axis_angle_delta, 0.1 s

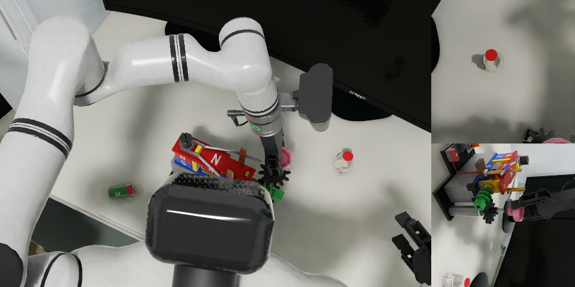R 166 -286 285, 82 43 -38, 31 23 92, 53. L 307 -93 198, 0 -26 -97, -100 0 0, 46. Camera -44 -20 981, 42 5 -91, 13 -99 0

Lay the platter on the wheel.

right gripper: 5.3
left position: 0.1 0.0 -0.4; rotation: 0.92 -0.25 -0.29 0.3; gripper: 0.2
